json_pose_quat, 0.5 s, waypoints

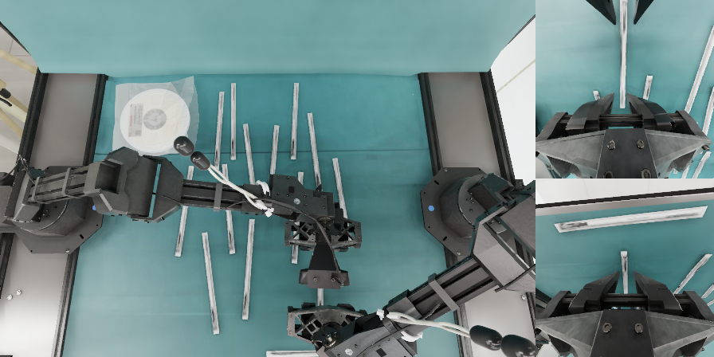R -215 -126 33, 20 -1 -98, 4 100 0, 26. L -80 -135 35, -21 -11 -97, 3 99 -12, 26. Camera -156 -16 796, 29 1 -96, 1 -100 -1
{"right": {"position": [-0.215, -0.126, 0.033], "rotation": [0.099, 0.020, 0.995, -0.001], "gripper": 0.026}, "left": {"position": [-0.080, -0.135, 0.035], "rotation": [0.105, -0.022, -0.993, 0.057], "gripper": 0.026}}

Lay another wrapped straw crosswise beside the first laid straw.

{"right": {"position": [-0.212, -0.129, 0.012], "rotation": [0.104, 0.017, 0.994, -0.005], "gripper": 0.027}, "left": {"position": [-0.079, -0.132, 0.014], "rotation": [0.104, -0.017, -0.993, 0.050], "gripper": 0.027}}
